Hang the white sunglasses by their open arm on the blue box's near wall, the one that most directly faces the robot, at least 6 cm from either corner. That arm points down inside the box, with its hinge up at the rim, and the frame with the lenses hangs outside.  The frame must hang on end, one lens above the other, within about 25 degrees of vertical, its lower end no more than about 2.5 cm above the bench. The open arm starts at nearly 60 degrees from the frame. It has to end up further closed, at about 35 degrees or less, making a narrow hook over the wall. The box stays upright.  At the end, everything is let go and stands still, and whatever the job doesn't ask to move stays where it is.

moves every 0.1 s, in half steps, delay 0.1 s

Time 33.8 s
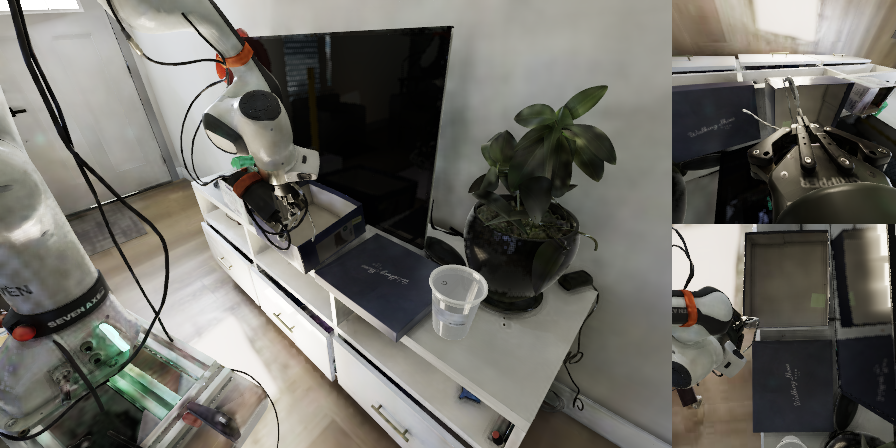C533 R462604431495587550431461561004e405459364

R430492527520448489495
R432494526520448489495
R435498526520448489495
R438502526522448490495
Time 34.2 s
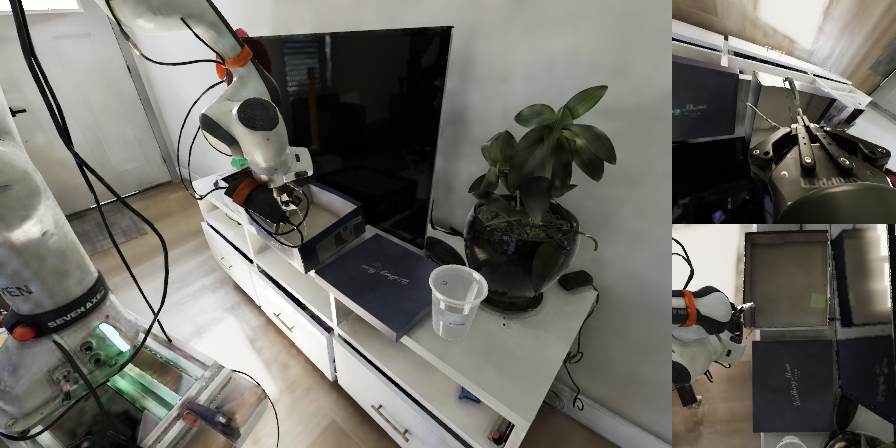C533 R454604436488583555415463537004e405459365

R444506523521450491495
R457508516515462495495
R467508514514468496495
R474506515515470497495
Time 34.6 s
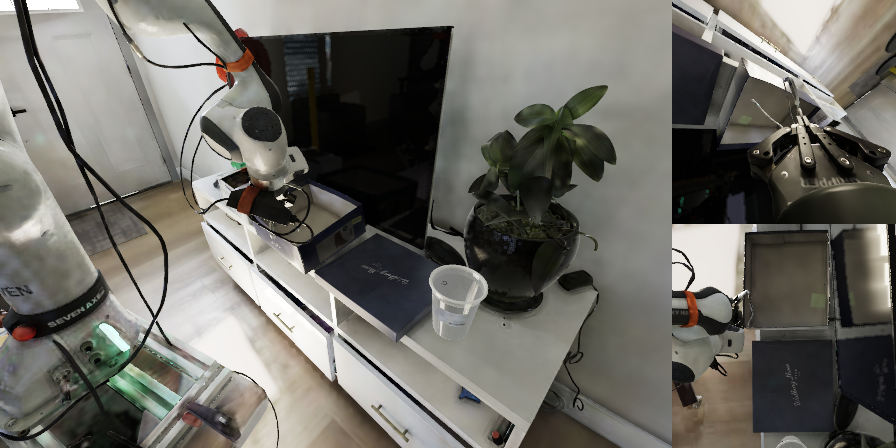C533 R448605439480579558407466514004e406459366

R477506517514470499495
R483506514513474500495
R485506511513474500495
R485508508513470500495
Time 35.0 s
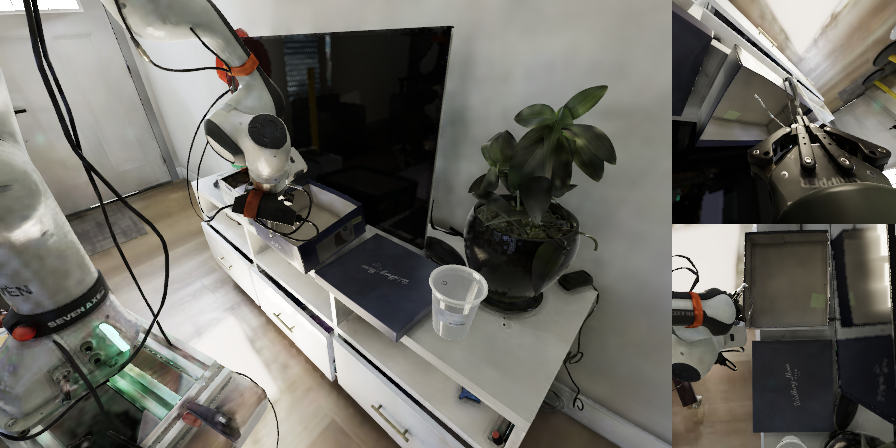C533 R445606442474576560405468500004e407460367

R489506504510476501495
R492504501509478502495
R491504498509480502495
R493500496506484502495
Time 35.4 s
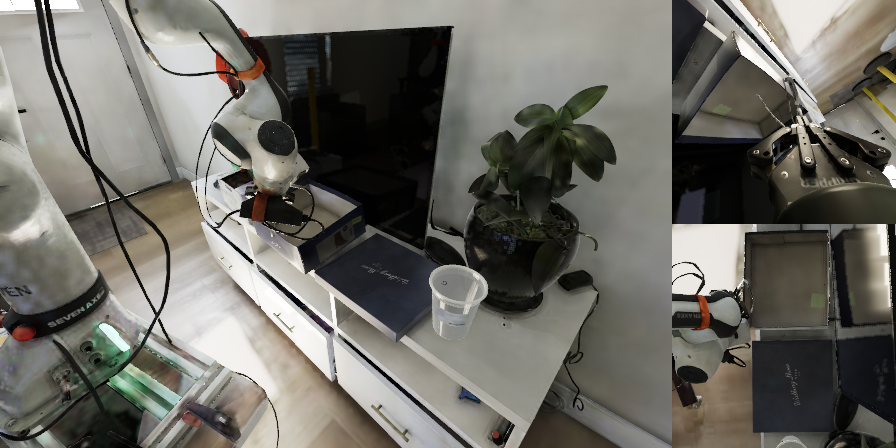C533 R444608444469573560405469489004e410462369

R495500493505490504495
R494498492502492504495
R494496492502494504495
R494496492502494504495
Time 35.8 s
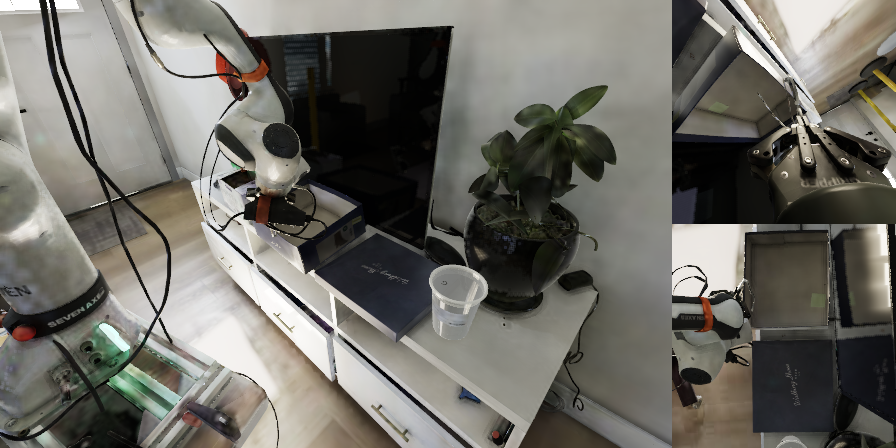C533 R444608444467573561406470485004e411463370

R494496492502494504495
R492496491502494504495
R492496491500494506495
R492496491500494506495
R494496492500496506495
R494496492500496506495
R494496492500496506495
R494496492500496506495
R494496492500496506495
R494496492500496506495
